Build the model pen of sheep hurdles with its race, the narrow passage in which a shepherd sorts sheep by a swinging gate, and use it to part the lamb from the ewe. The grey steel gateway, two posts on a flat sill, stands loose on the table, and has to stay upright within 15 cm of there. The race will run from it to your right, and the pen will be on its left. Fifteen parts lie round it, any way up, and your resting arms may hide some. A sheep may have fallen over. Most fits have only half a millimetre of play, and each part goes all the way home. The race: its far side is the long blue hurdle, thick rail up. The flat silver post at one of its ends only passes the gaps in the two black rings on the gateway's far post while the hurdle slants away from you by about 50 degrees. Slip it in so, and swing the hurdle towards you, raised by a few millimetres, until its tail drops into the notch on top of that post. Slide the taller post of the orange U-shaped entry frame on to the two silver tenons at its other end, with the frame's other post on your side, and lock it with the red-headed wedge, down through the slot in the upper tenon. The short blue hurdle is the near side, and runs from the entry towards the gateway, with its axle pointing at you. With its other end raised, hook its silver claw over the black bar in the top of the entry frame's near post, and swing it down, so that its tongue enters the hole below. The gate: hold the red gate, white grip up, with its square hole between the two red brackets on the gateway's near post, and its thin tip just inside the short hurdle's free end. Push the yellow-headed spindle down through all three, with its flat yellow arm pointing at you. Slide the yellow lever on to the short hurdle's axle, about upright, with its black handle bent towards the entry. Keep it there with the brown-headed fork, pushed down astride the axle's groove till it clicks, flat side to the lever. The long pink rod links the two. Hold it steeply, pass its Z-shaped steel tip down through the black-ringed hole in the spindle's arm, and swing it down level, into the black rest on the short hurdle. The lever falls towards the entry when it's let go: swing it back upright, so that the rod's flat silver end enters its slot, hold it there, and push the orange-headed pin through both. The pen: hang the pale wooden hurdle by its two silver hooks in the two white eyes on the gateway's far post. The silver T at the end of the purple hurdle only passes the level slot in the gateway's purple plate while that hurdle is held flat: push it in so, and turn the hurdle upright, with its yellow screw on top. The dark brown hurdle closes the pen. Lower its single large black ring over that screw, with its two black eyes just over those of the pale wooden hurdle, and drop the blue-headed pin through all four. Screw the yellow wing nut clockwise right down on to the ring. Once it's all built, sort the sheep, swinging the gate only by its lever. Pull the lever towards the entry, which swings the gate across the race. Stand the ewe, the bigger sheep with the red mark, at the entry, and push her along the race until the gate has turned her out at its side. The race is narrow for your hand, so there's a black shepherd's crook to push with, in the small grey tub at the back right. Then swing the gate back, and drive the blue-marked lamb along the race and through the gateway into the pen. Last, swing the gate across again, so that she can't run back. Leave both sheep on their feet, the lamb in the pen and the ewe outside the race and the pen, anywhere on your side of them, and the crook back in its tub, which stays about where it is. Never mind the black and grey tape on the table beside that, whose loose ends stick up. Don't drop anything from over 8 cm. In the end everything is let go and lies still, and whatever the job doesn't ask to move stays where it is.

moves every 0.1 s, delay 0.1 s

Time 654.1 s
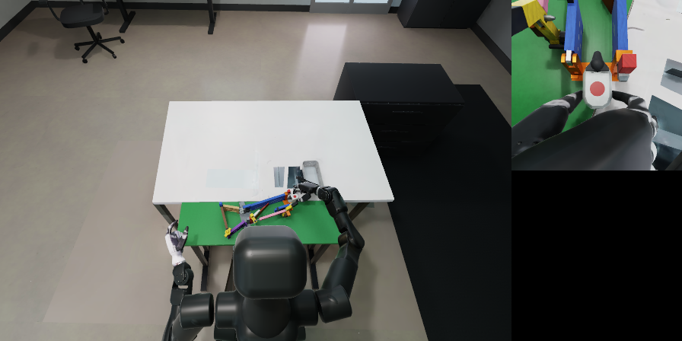C556 R551798411452586481465501594033e596757338 L415769361546459579414503551052e420795253

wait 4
R500500501
R499501501
R499502500
R500503500
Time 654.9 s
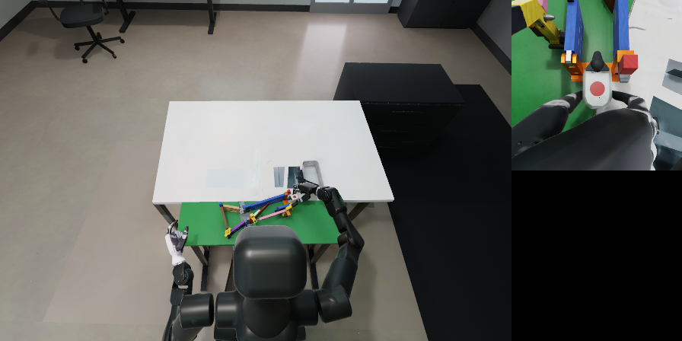C556 R551799411452586481465502594033e596757338 L415769361546459579414503551052e420795253

R500503500
R500503500
R500503501
R500503501
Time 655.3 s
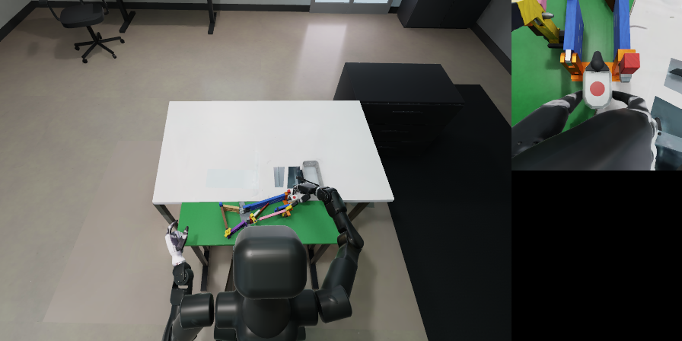C556 R551800411452586480465502594033e596758338 L415769361546459579414503551052e420795253

R501503501
R500500500
hold
hold
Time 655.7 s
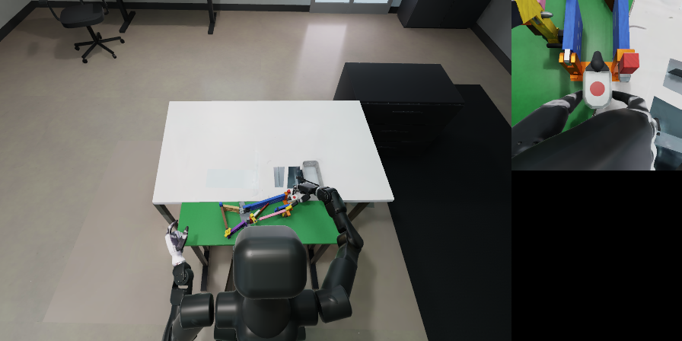C556 R550800411452586481465501594033e595758338 L415769361546459579414503551052e420795253

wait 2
R500500500500500500520
R500500500500500500520
R500500500500500500516
R500500500500500500505
R500500500
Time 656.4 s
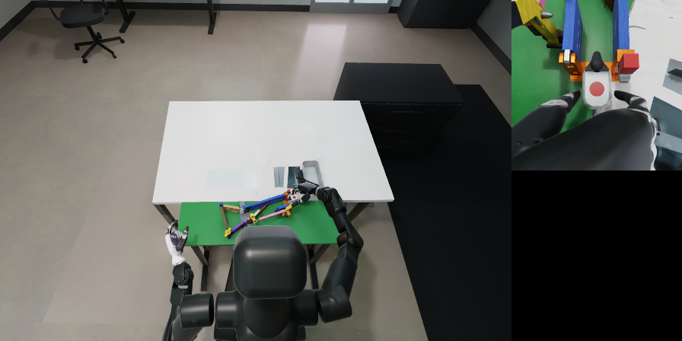C556 R550800411452586481465501594042e596758338 L415769361546459579414503551052e420795253

R501500500
R500500500
R503492501
R506483503
R507477504
R507474506
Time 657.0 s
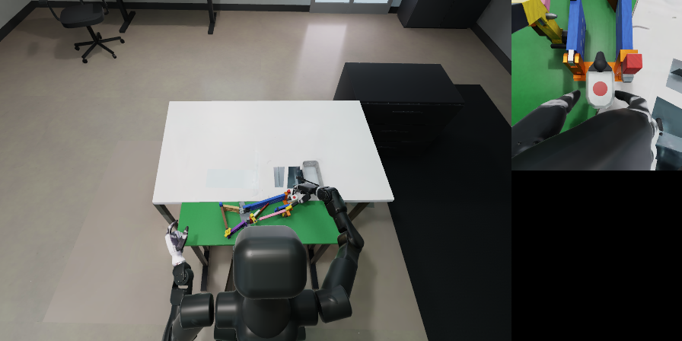C556 R551799410453586479464503593042e596757338 L415769361546459579414503551052e420795253

R504482505
R501490503
R499495501
R499497501
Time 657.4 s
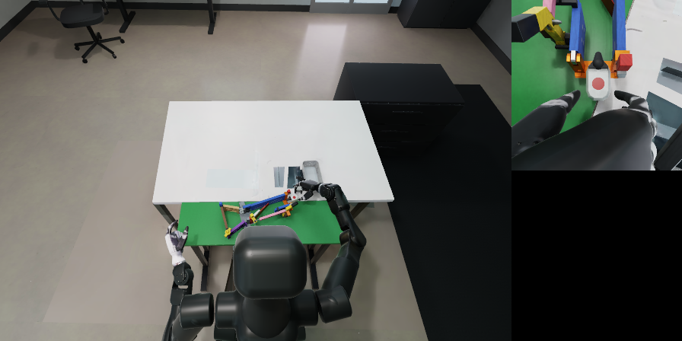C556 R553793411453586480465502594042e597754339 L415769361546459579414503551052e420795253

R499497501
R499497501
R499497500
hold
hold
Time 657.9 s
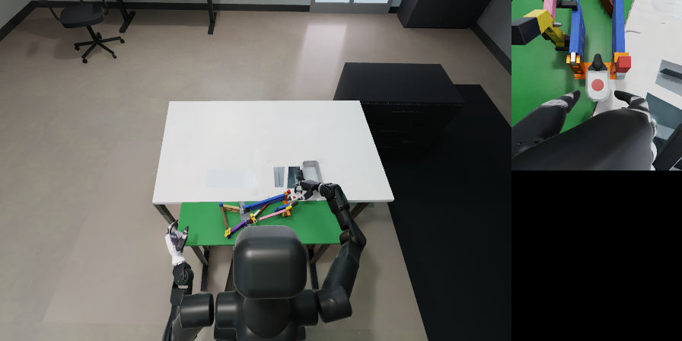C556 R553793412452586480465502594042e597754339 L415769361546459579414503551052e420795253

hold
hold
R501499503502502497489
R501499505504504493489
R501497506506505490500
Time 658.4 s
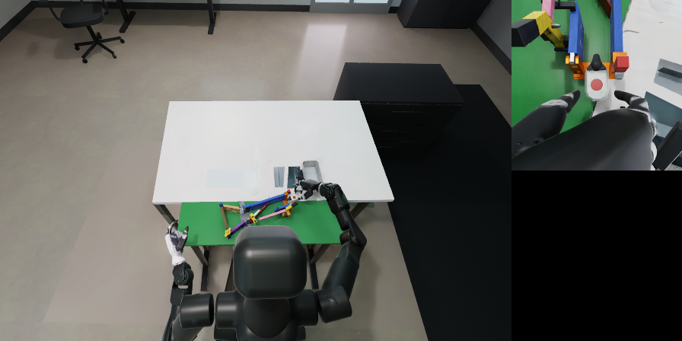C556 R553792412454587482467502594040e598754339 L415769361546459579414503551052e420795253

R499495506506505490500
R498494508507506487500
R497494509508508484500
R495490510508509485500
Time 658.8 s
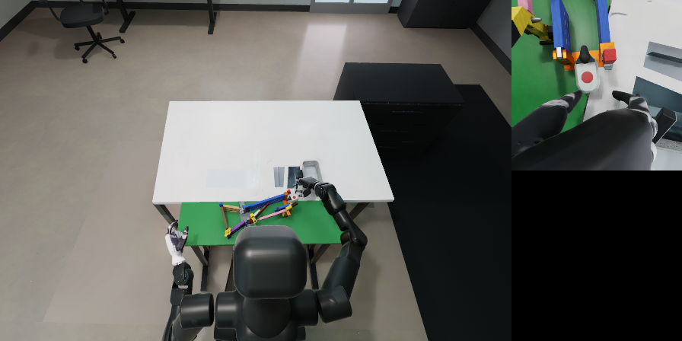C556 R554791415465593492475499597037e598754339 L415769361546459579414503551052e420795253

R494489510508510485500
R494491510506509487500e471519507
R489494507505507490500
R488497507504508491500
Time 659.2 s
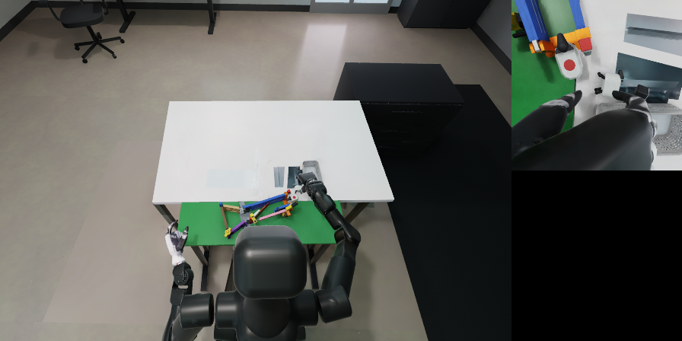C556 R556785421490599509491490599037e591755342 L415769361546459579414503551052e420795253

R489499507503510490500
R488495509504511488500
R487495510504511487500
R486493512504511485500
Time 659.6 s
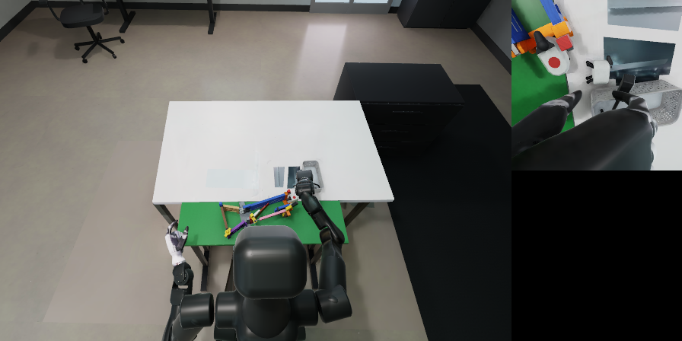C556 R556783424512598515505484599037e577761344 L415769361546459579414503551052e420795253

R487491514504511484500
R486491514503509485500
R487491513503507486500
R489492511502505487500
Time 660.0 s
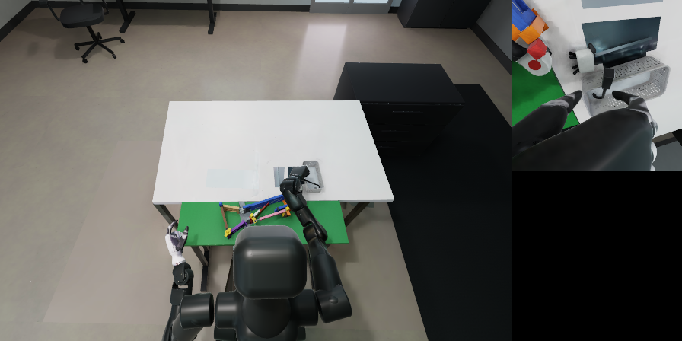C556 R555779430537591517516476596037e560761347 L415769361546459579414503551052e420795253

R490493509502504489500
R495502507501502493500
R497512504
R500511501
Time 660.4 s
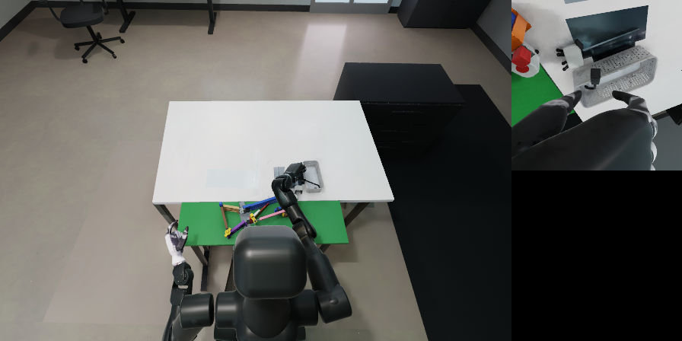C556 R553778433549586518517471594037e550758349 L415769361546459579414503551052e420795253

R500506499
R501502499
R501502500
R501502500
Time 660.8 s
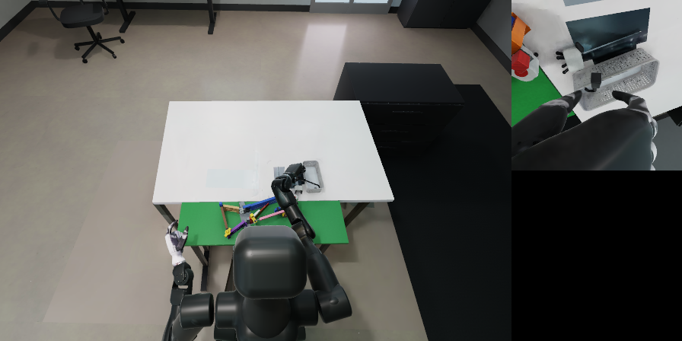C556 R553780433548586517518471594037e548759348 L415769361546459579414503551052e420795253

hold
hold
hold
hold
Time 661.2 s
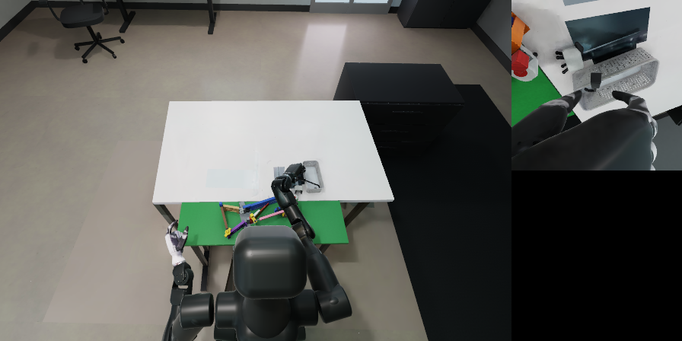C556 R553780434549585517517471594037e548759348 L415769361546459579414503551052e420795253

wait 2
R501503500
R502506501
R502508501
R502508500
R502508501
